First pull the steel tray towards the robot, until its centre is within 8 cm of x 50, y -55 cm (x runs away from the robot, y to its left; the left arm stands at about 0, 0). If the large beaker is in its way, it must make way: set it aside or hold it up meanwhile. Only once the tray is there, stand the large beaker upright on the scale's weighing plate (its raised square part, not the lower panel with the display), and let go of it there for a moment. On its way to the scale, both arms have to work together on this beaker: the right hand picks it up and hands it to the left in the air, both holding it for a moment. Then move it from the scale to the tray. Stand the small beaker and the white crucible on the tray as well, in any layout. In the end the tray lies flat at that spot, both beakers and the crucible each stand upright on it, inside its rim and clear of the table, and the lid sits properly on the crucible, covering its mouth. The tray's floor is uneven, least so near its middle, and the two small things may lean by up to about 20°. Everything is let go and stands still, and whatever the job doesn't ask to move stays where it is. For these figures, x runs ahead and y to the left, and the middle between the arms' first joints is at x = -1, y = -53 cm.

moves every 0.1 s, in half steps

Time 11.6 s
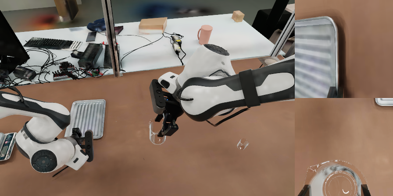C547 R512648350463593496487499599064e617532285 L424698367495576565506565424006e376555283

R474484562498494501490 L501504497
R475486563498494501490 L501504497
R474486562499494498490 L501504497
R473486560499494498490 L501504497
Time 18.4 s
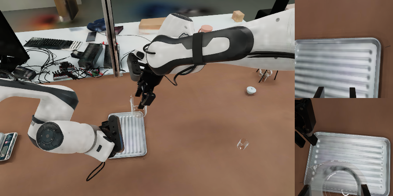C547 R492642376463592492478500598064e598543301 L473671352536582544522538410038e376551278

R443500492 L480450535483508468540
R444498489 L485458531482508471540
R468500492 L485476519488506482535
R473500496 L484468520487506480525
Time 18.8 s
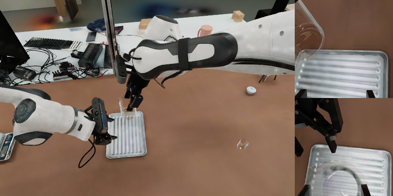C547 R482642374463592492478500598064e593546302 L469664359553578534524524406077e359556282

R470498495 L487456527486506474515
R472498494 L485468524490506481505
R487502498 L483484516492506484500
R505500504 L504476507490506485500
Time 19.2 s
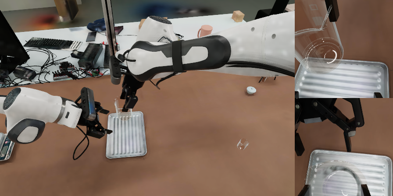C547 R478642373463592492479500598064e590547303 L467657364565571526524513404088e339571286

R504498503 L495462521490506485500
L480484518492504489500
L496488505494504489500
L505486504496504493500
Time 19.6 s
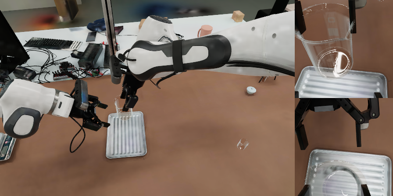C547 R478642373463592492478500598064e591547303 L465653367572566521523506403088e329582287

L496486509497504495500
L490490507494504494500
L495490503494502494500
L497490504496502493500
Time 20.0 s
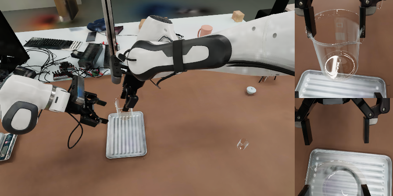C547 R479642373463593492478500598064e591547303 L464651369576563518522501402088e326588287

L498488505497502495500
L498494501
hold
L502500495
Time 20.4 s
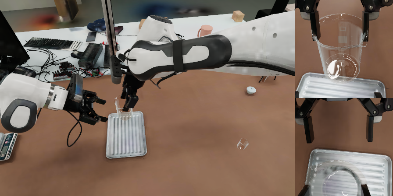C547 R479642373463593492479500598064e591547303 L463650370577561517521499402088e324591287

hold
hold
hold
hold
hold
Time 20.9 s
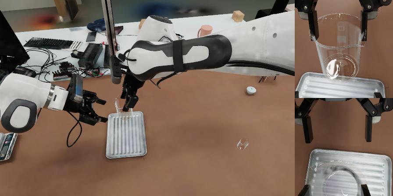C547 R479642373463593492479500598064e591547303 L463650370577562517521500402088e325590287

L520500503
L540500508
L558500515
L556500516
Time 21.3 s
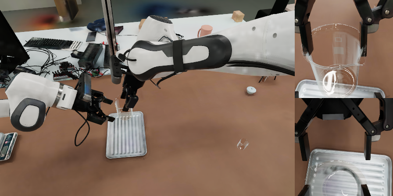C547 R479642373463593492479500598064e591547303 L472650371577562516521500402088e330590290

L531500511
L521500509
L520500508
L529500507
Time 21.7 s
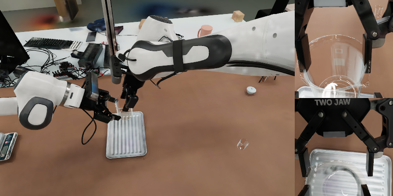C547 R479642373463593492479500598064e591547303 L477650372577562516521500402088e335589293

L526500506
L513502507
L509502504
L514500504
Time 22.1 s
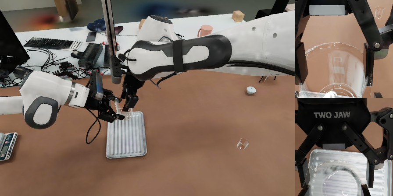C547 R479642373463593492479500598064e591547303 L479650373577562516521500402088e338589295

L519498506
L515500508
L507500505
L501502502
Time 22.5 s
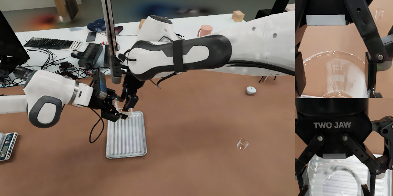C547 R479642373463593492479500598064e591547303 L482650373577562516521500402088e340589296

L500500500500500500460
L500500500500500500460
L500500500500500500460
L500500500500500500460
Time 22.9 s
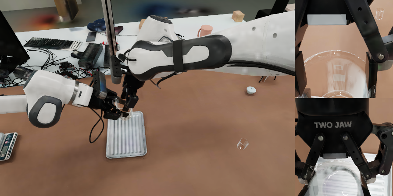C547 R479642373463593492479500598064e591547303 L482650373577562516521500402065e340589296

L500502500500500500460
L500502500500500500460
L500500500500500500460
hold
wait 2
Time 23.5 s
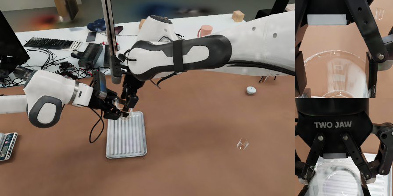C547 R479642373463593492479500598064e591547303 L482650373577562516521500402064e340589296

R500500500502500499523
R500500500502500499523
R500500500502500499523
R502502499499500498516
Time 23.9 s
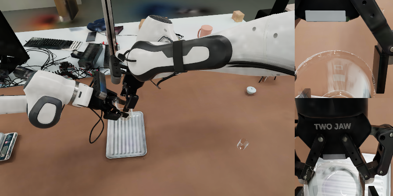C547 R479642373463593493479499598084e591547302 L482650373577562516521500402064e340589296

R512478501499500498508
R521450505
R533434507
R540442508
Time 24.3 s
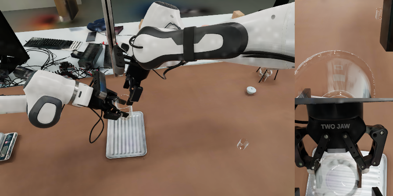C547 R483631374463593493479499598087e595544301 L482650373577562516521500402064e340589295

R552478517499506498460 L473504496502496499490
R563502521498510496460 L447508494500490500490
R566512521500512496460 L429510490500486500490
R560514523500512496460 L430506488501488502490
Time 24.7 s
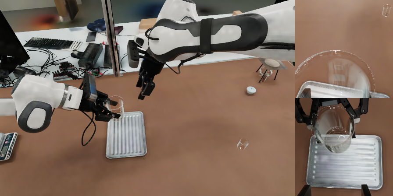C547 R496631379465594494486501599060e601540299 L472651373576562522528500404064e334585291

R559516521500512496462 L437506488502488499490
R562522523498510496471 L435510489500486500490
R562520523498510496481 L430510488500486500490
R561518522498510496490 L432508487500486500490
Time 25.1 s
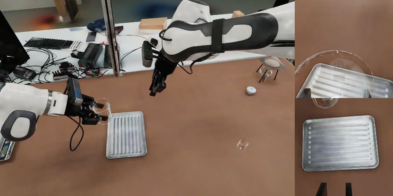C547 R509635384467594495494503600027e605539299 L458653371573562529537500407064e328579284

R560518523500512496500 L434506487502488499490
R562518523500512496500 L433510488502488499490
R562518523500510496500 L432508487500486500490
R562518523499510498500 L433506488500486500490
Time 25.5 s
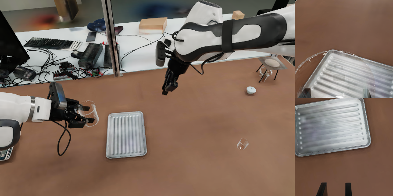C547 R522639389470595497503504600027e609537298 L444654370570562536546500411064e323574277

R560520523501510497500 L434506487500488500490
R559518521500510496500 L435508489500488500490
R560518523500512496500 L431510489500486500490
R562518523498512496500 L434508487500486500490
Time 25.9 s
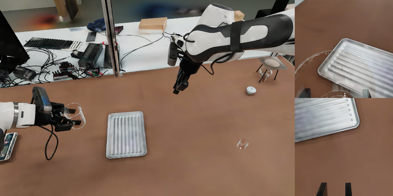C547 R535643394472596499512504599027e612537299 L430656368566562543554500416064e320568269

R562520523498510496500 L434506487500488500490
R562518523498510496500 L433508488502488499490
R561518524500510496500 L430508488502488499490
R561520522500510496500 L434508487500488500490
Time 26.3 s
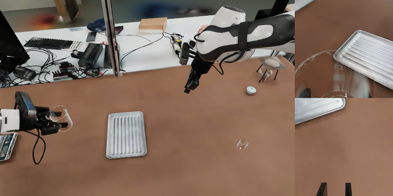C547 R548647399475597500520505598027e614536300 L416658366562561549562500422064e318565262

R560520523500512496500 L435508489500488500490e494480467
R561518524498512496500 L433506488501486502490e496480468
R562518523500510496500 L435508485500486500490e499480469
R561520524500510496500 L437506488500488500490
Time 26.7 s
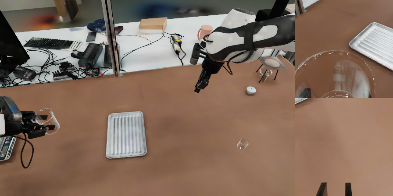C547 R561651404478598501529505596027e616536301 L402659364556562555569500428064e316562255

R561520524500510496500 L434506492502488499490
R562520526498512496500 L431508489502486499490
R562520526498512496500 L436508487502488499490
R559520525498510496500 L435508489500488500490
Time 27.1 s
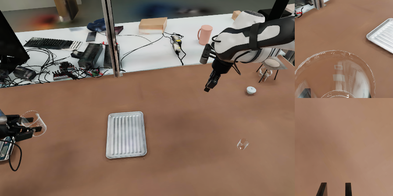C547 R575655409481598502537506593027e617537303 L387661363551561560576500435064e314561249

R558520524500510496500 L434508490500488500490
R560520527500510496500 L434508487500488500490
R562520526500510496500 L442506488502488499490
R562520526498510496500 L447506490500490500490
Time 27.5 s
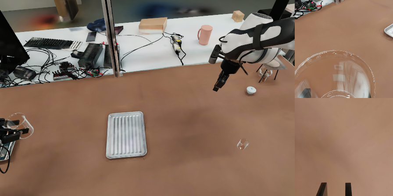C547 R586658413483599503544505590027e618538306 L375662362546561564581500442064e311561243

R560518527498510496500 L473504492
R560518527498512496500 L494500497
R559520525498512496500 L506498499
R559520525498510496500 L504498500
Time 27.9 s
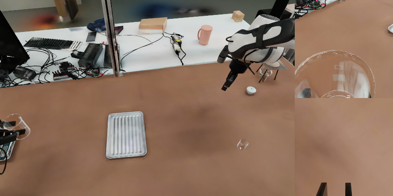C547 R601663418487599503552505585027e618540311 L372663361544562565583500443064e311561241

R558520528498510496500
R558518528498510496500
R559518525498510496500
R559518525498510496500
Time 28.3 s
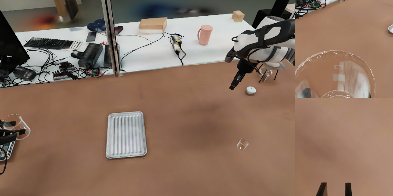C547 R614667424490599503559504580027e618543316 L372663361544562565583500444064e311561241

R560520527498510496500
R560520527498510496500
R560518527498512496500
R561518524498512496500
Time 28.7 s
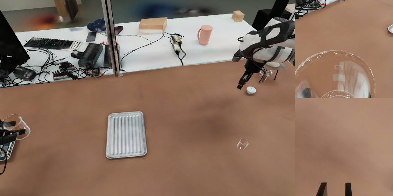C547 R625670428492600503565503576027e619547321 L372663361545562565582500443064e311561241

R559518525498510496500
R559520525498510496500
R558520528498510496500
R560518527498512496500
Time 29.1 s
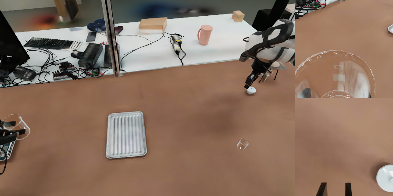C547 R640675434496600502572501569027e621552328 L372663361545562565582500443064e311561241

R560518527498512496500
R559518525498510496500
R534512516499506498500
R526510515499504498500
